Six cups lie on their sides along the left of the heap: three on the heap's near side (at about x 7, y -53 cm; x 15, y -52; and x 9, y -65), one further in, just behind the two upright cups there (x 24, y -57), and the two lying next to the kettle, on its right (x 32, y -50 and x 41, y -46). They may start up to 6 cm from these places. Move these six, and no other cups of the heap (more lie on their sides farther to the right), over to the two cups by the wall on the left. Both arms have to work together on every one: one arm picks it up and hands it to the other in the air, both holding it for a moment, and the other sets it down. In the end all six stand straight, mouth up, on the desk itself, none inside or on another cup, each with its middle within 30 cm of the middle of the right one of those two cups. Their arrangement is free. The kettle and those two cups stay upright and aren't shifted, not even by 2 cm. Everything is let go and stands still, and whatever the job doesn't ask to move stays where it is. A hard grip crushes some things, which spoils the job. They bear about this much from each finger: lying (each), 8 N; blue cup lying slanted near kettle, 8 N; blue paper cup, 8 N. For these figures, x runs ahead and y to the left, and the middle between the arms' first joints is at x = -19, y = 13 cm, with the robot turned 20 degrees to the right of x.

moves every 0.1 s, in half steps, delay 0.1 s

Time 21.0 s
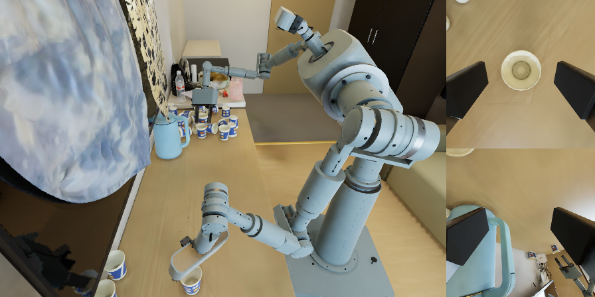C534 R463671558491588453582480446076e556612610 L473674347475593526574501567083e553658355

R405562586544550480500e412450452
R420540590542546486500e425446454
R436520586539540490500e438448460
R454504571532528495500e453458468
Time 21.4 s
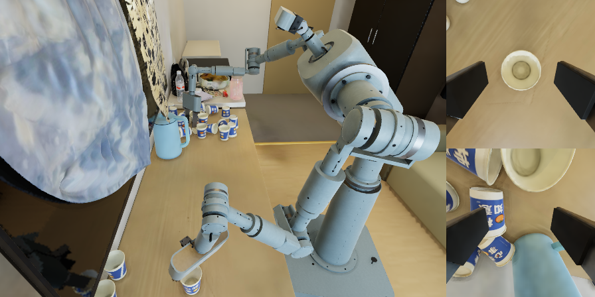C534 R448681575491598483558491419076e541604602 L473674347475593526574501567083e553658355

R472496544518516499500e475474483
R490498516506506499500e491490493
hold
hold
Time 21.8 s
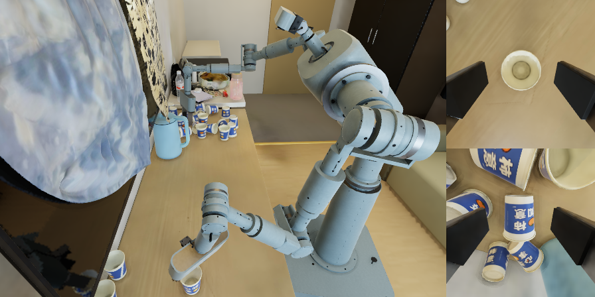C534 R443681583492600495549500413076e536599598 L473674347475593526574501567083e553658355

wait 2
R498506500
R498512500
R498514498
R498516500
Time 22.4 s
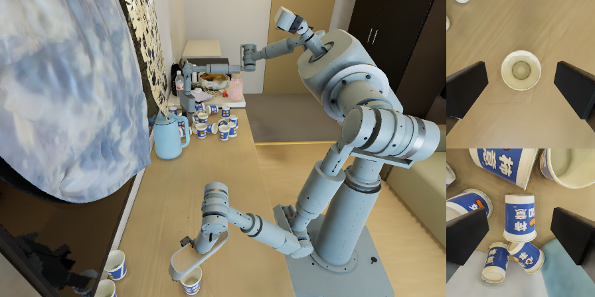C534 R442682583492600495549500413076e535599598 L473674347475593526574501567083e553658355

R498520500
R500524498
R499524496
R498524498
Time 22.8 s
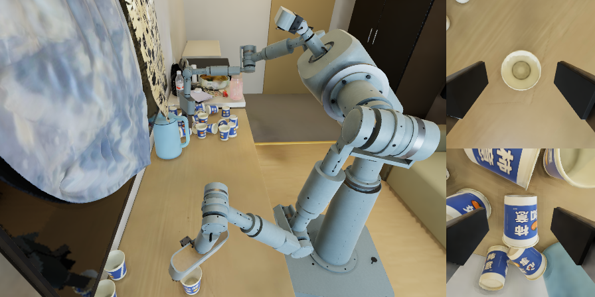C534 R442687583491600495549500413076e535601596 L473674347475593526574501567083e553658355

R500524498
R500524498
R498524498
R498524498
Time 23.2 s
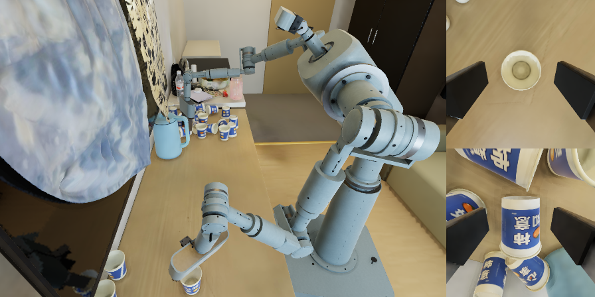C534 R441692583492600495549500413076e534603594 L473674347475593526574501567083e553658355

R497524496e500518486
R500524498e500518488
R499524496
R498524498
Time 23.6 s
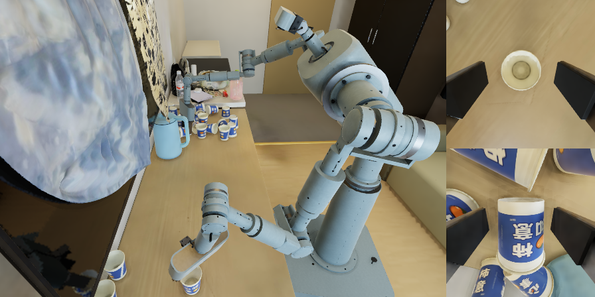C534 R441697583491600495549500413076e534605591 L473674347475593526574501567083e553658355

R498518498
R500514498
R500508498500500500480
R500502500500500500480
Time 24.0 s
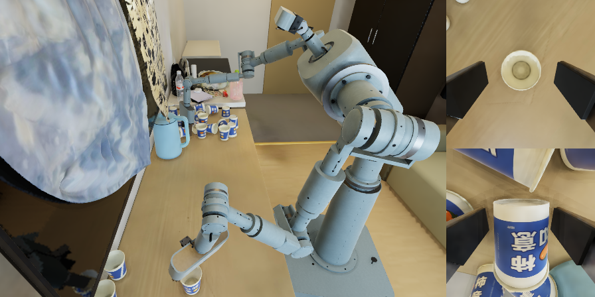C534 R441700583492600495549500413070e533606590 L473674347475593526574501567083e553658355

R500500500500500500492
hold
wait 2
R500492500
R500484500
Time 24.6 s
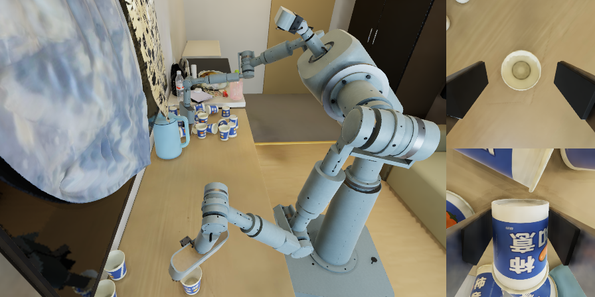C534 R441700582492600495549500413058e533605590 L473674347475593526574501567083e553658355

R498466500
R498450502
R494430503
R494418503
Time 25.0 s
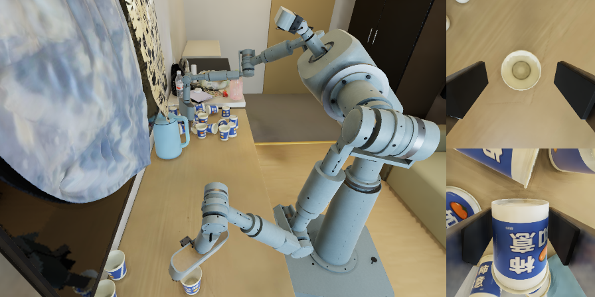C534 R441690582492600495549499413058e533603592 L473674347475593526574501567083e553658355

R494418501
R496424501
R496446501
R496464501
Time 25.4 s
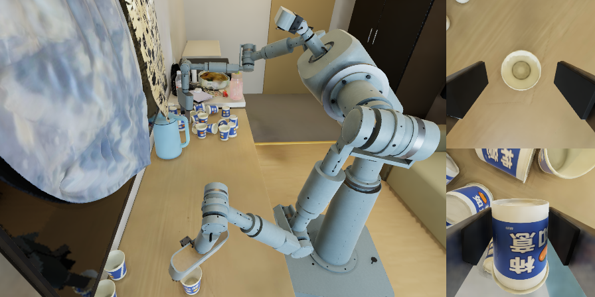C534 R440676582492600495549500413058e533598595 L473674347475593526574501567083e553658355

R500484500
R500496500e502508500
hold
hold
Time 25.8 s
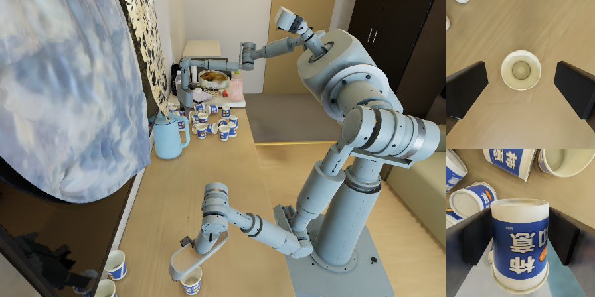C534 R440673583492600496548500412058e533597596 L473674347475593526574501567083e553658355

hold
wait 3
R501500496498498502500e505504505
R506502485493488505500e516510516
R516504469485476508500e529516530
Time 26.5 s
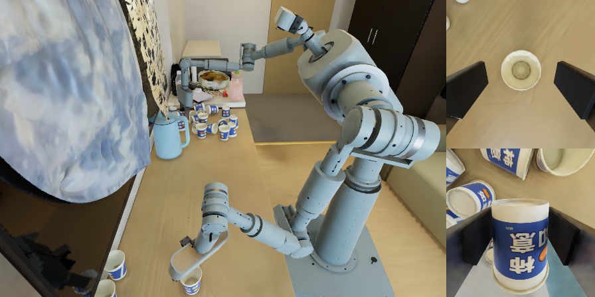C534 R440673580490599492553499415058e535599598 L473674347475593526574501567083e553658355

R528504456479466511500e542522542
R544500443476456516500e556524553
R565496430474452518500e569526559
R584488421470448518500e578522562
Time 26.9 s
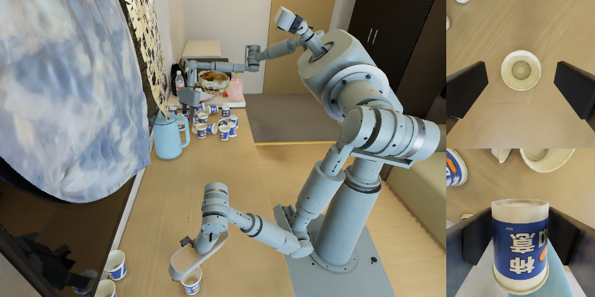C534 R446672569485595474574493433058e544602606 L473674347475593526574501567083e553658355

R601480415468446519500e582516561
R617472412468448519500e585510558
R627464413468450517500e585504554
R630460419468456515500e580496549
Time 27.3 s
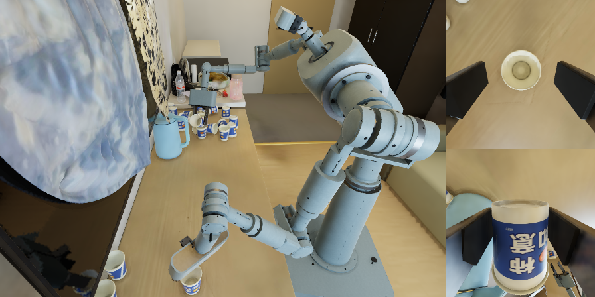C534 R468666549488583446595494469058e560605618 L473674347475593526574501567083e553658355

R623458430470464514500e573492542
R607462444475470510500e561490534
R583470458483478507500e542490522
R549480475488488504500e526494512
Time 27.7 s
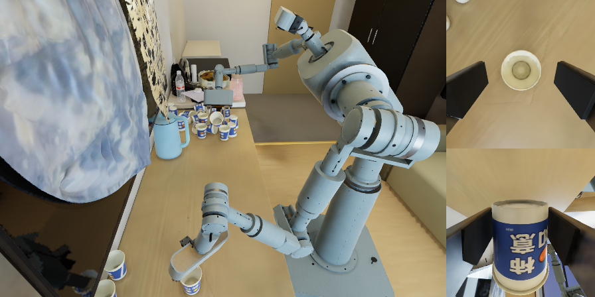C534 R492657535497569428600500495058e574604626 L473674347475593526574501567083e553658355

R519494493e513498506
hold
hold
hold
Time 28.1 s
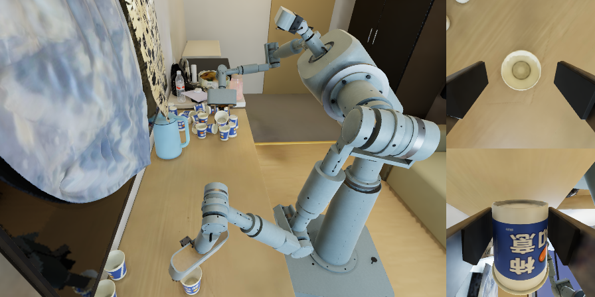C534 R496655533499567425600501499058e576603627 L473674347475593526574501567083e553658355

hold
L495500511500502500500e498500502
L479502537503506504500e497500508
L460502574507512507500e494500517
L446502617511516508500e489498524
L440498656516520510500e488496532
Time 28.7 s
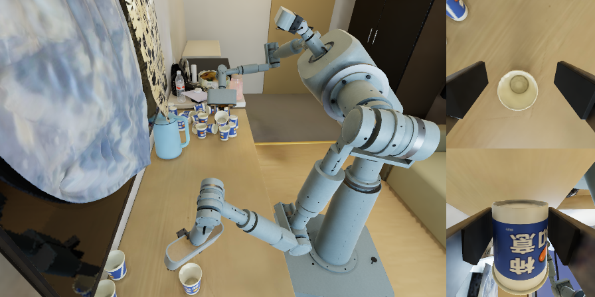C534 R496655533499567425600501499058e576603627 L466675361473591532579502562083e551658358

L443492692518526512500e486496540
L452484725520528513500e485494547
L470474753524530513500e485492551
L495462772528532510500e484490555
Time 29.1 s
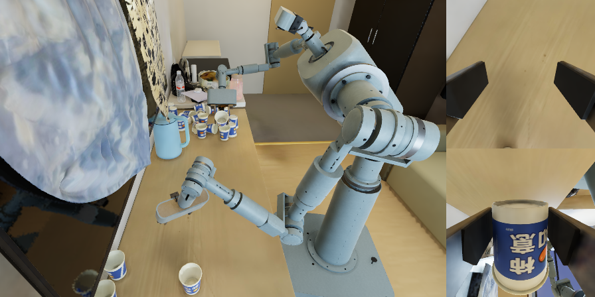C534 R496655533499567425600501499058e576603627 L455672408473582551589502545083e549657367

L522448780530532510500e484486559
L548438778530532510500e487486561
L575432768527532508500e487484561
L597426749527530506500e488482558
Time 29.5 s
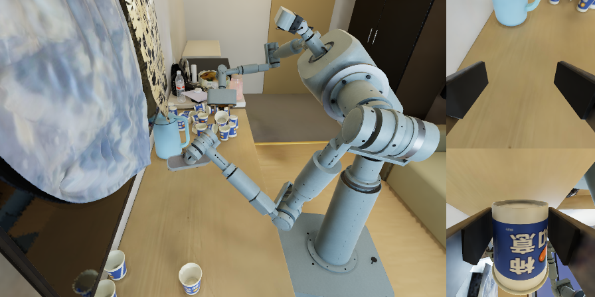C534 R496655533499567425600501499058e576603627 L463660466481566573597501524083e546654379

L611426724525528504500e490482554
L617430691523526503500e491482550
L614436657518522501500e494482543
L598450621514518500500e497484537
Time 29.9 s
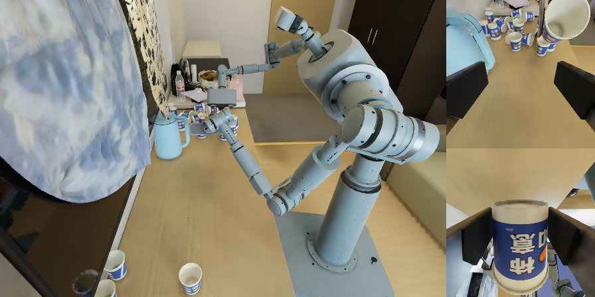C534 R496655533499567425600501499058e576603627 L483647504493554584600501508083e544651388

L577462586510514501500e498488527
L545478548506508501500e498494514
L517492518e501498504
hold
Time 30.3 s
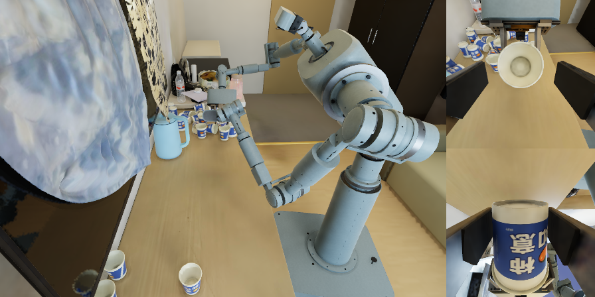C534 R496655533499567425600501499058e576603627 L497640520501548588600501499083e543649393

hold
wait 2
L499510518e501496510
L498528553e502488526
L501532561e502486530
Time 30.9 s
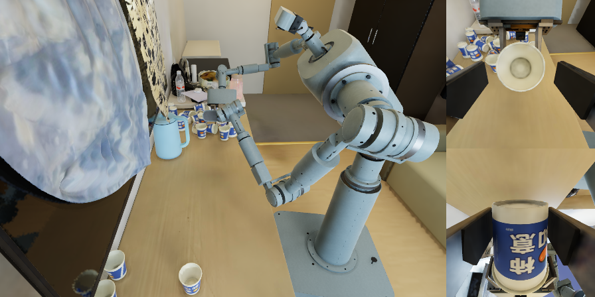C534 R496655533499567425600501499058e576603627 L496642523500547588600500499083e543648394

L503516532e503492518
L501502506e507498509
Le511500508
Le511500508
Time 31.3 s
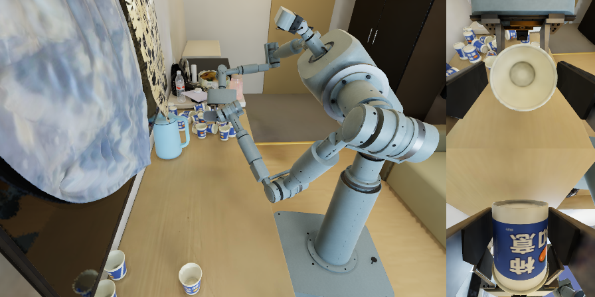C534 R496655533499567425600501499058e576603627 L496645529500547588600501499083e542647397

Le511500508
L500500500500500500483
L500500500500500500483
L500500500500500500493
hold
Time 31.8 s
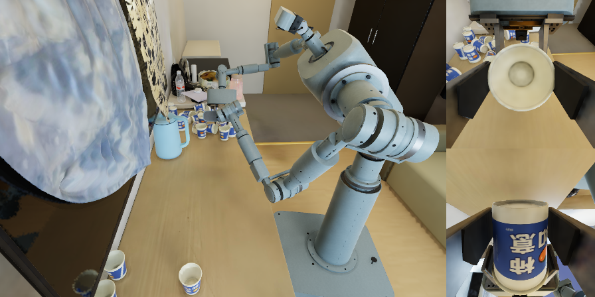C534 R496655533499567425600501499058e576603627 L496645529500547588600501499068e542647397

hold
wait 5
R500500500500500500514
R500500500502500500514
hold
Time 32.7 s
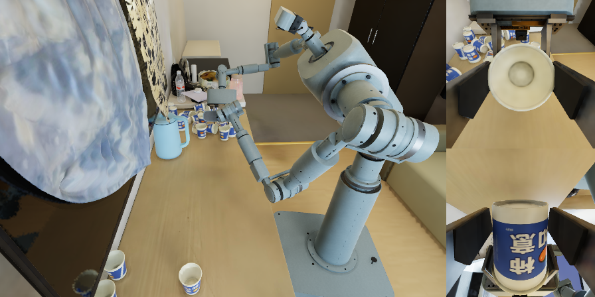C534 R496656533499567426600501499072e576603627 L496645529500547588600501499068e542647397

hold
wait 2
R500486512
R501474524
R500456542
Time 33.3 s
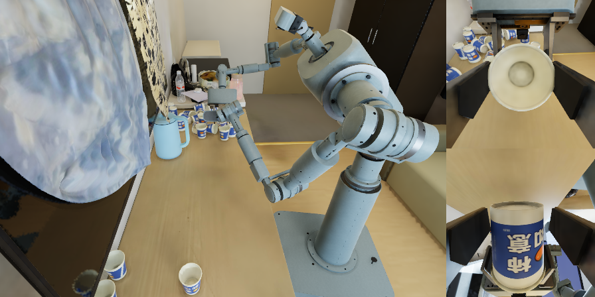C534 R497654535499567426600500499072e577601628 L496645529500547588600501499068e542647397

R500440557
R499462536
R498490512
hold
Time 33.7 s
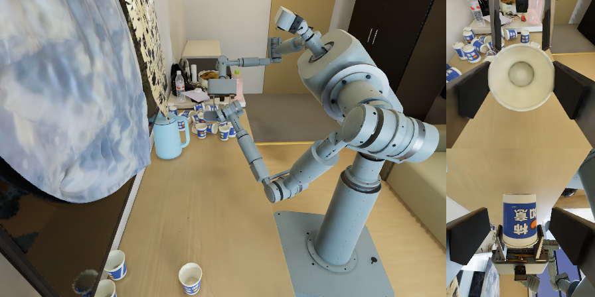C534 R496645543499567426600501499072e579597631 L496645529500547588600501499068e542647397

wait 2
L488508490498498498500e499502496
L456526458492492499500e498506484
L412552412486486500500e493512469
L377574362480480499500e491516455
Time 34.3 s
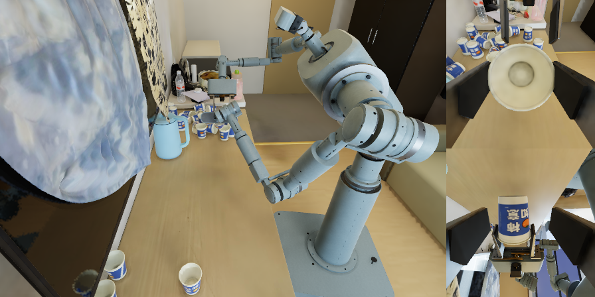C534 R496645543499567426600501499072e579597631 L488649521497552585600500504068e542648393

L354588317473474498500e490516445
L346592274467470495500e489516437
L353592234465466493500e488516429
L370580203465464493500e491516423
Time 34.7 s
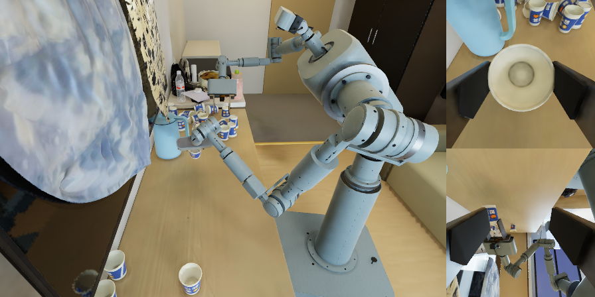C534 R496645543499567426600501499072e579597631 L461666482484568571598500522068e540650383

L398568183466462489500e493512422
L428552181468462486500e495508426
L460534193470462486500e496506430
L488518219476464487500e498504434
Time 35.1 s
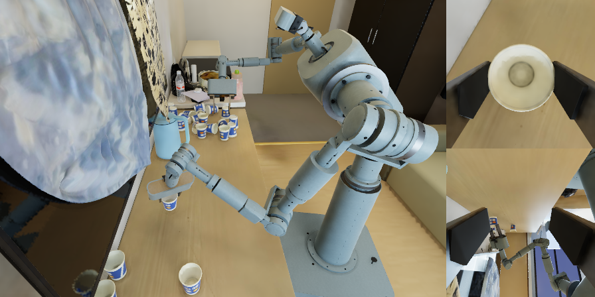C534 R496645543499567426600501499072e579597631 L442681408475587543586500550068e539653366

L509506256480470489500e500502443
L522498301484474490500e497500454
L522492357489480492500e497498466
L514494417493488495500e497498480
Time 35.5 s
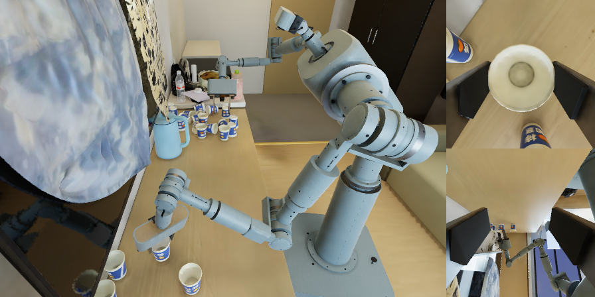C534 R496645543499567426600501499072e579597631 L446681365476593527575500566068e539653357

L504498469e499500492
L501500496
hold
hold
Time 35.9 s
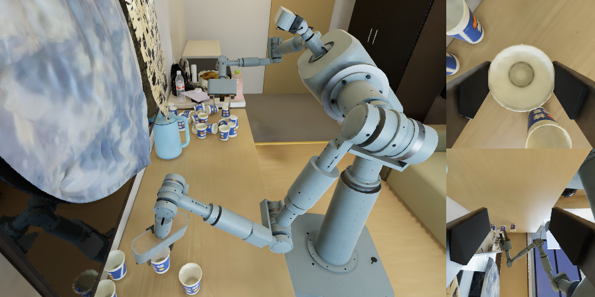C534 R496645543499567426600501499072e579597631 L446680361475593526574501567068e539653355

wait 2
L500510500
L500520500
L500526500
L502526500
L502526500e515506480
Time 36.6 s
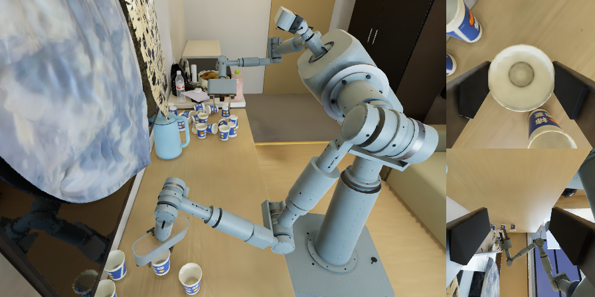C534 R496645543499567426600501499072e579597631 L446684361475593526574501567068e540654354

L502526502e515506476
L502520498
L502514500
L500506500500500500515
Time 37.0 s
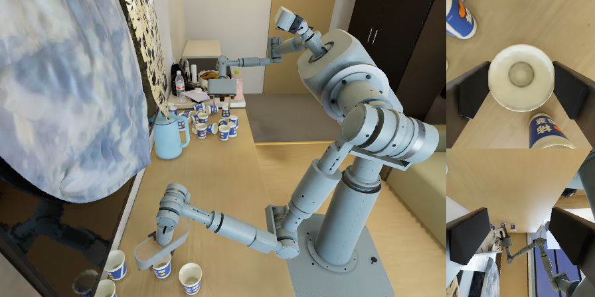C534 R496645543499567426600501499072e579597631 L446688361475593526574501567068e542655352

L500500500500500500515
L500500500500500500505
hold
hold
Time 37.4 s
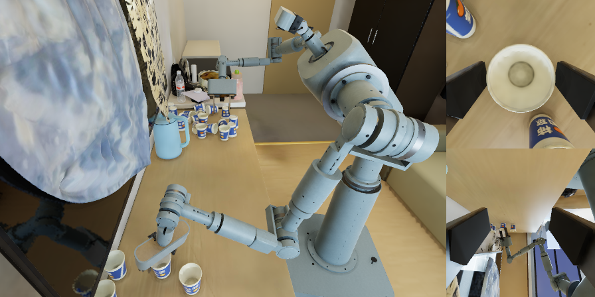C534 R496645543499567426600501499072e579597631 L446689361475593526574501567083e542655352

hold
L504480497
L505460493
L525446492e495498482
L545436491e506502483
L547444491
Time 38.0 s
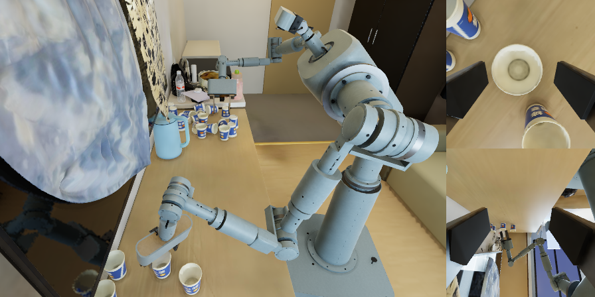C534 R496645543499567426600501499072e579597631 L452678360476593526574501567083e542654350

L542450494
L524474497
L504494499
hold
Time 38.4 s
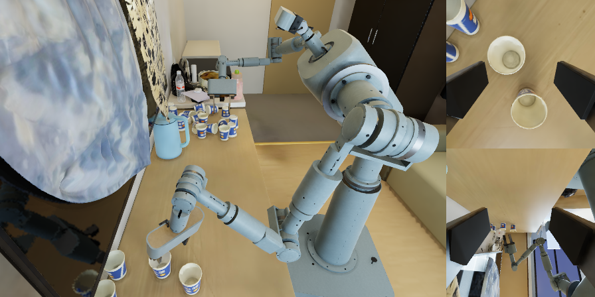C534 R496645543499567426600501499072e579597631 L457672359475594525574501567083e543655350

hold
R494504503500500502500e500502500
R480518513507500505500e491506495
R460534528515500508500e476510487
R442546543522498511500e463512481
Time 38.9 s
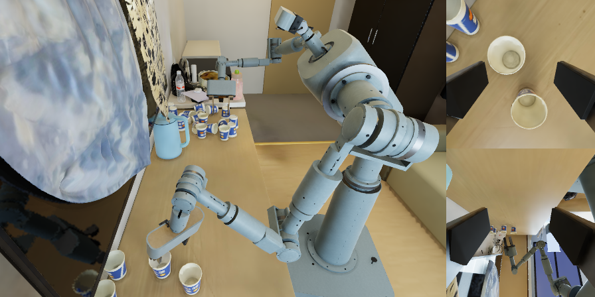C534 R493650546497571430600503499072e576598629 L457672359475594525574501567083e543655350

R425556555526496512500e452514475
R416562565532496512500e443516468
R414564573536496509500e436516461
R414564579537494507500e433512457
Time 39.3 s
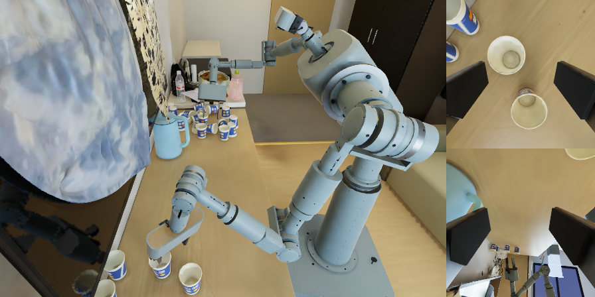C534 R476664560493586449599511504072e566601623 L457672359475594525574501567083e543655350

R419560582539494504500e430508451
R427552583540494500500e430506449
R439544582542492496500e431502445
R450534576540492494500e433496445
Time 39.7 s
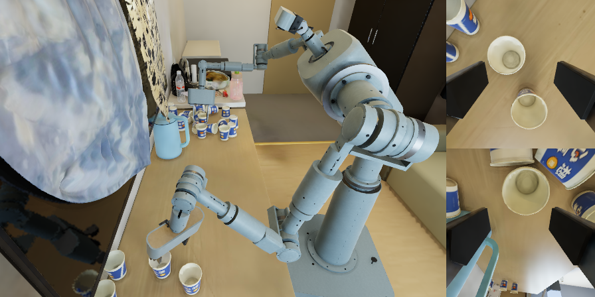C534 R461676580495597477599509513072e552603613 L457672359475594525574501567083e543655350

R461524568535494491500e442494448
R472516561531494489500e446492449
R481508549527494490500e455490456
R490504540523494491500e464490463
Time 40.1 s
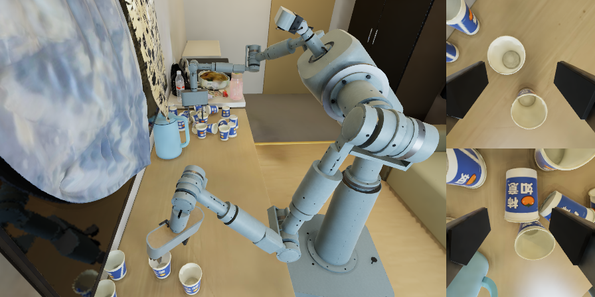C534 R455680594502600501598498519072e541601603 L457672359475594525574501567083e543655350

R494500527517496491500e472492472
R496498515509498495500e483494482
R496498503e493498493
hold
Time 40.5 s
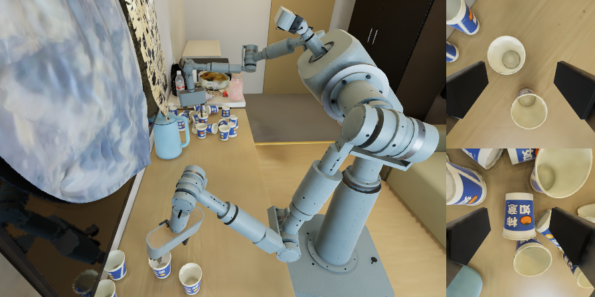C534 R454680598506599510598492521072e537600599 L457672359475594525574501567083e543655350

hold
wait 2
R500506502
R500514502
R502516502500502500500
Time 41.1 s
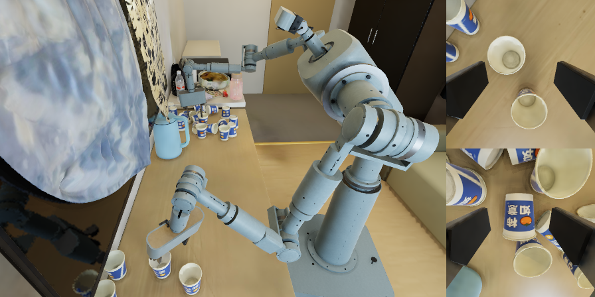C534 R454681598506599510598492521072e536600599 L457672359475594525574501567083e543655350

R502514502
R502520502
R500524502
R502526502
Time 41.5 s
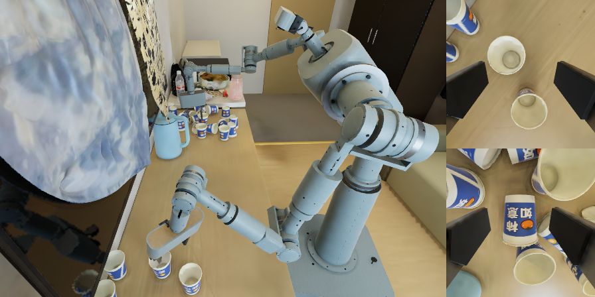C534 R454685599506599510598492520072e537602598 L457672359475594525574501567083e543655350

R502524502
R502524502
R502526502
R502526502
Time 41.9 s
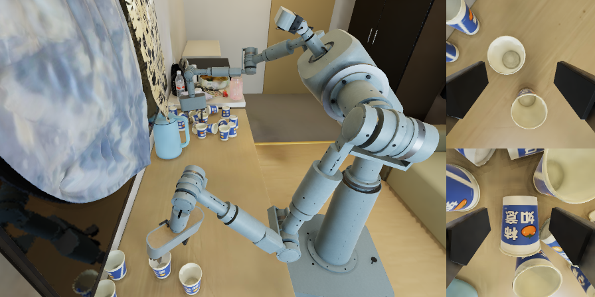C534 R455690599506599510598492520072e537603597 L457672359475594525574501567083e543655350

R502524502
R502524502
R502526502
R502526502
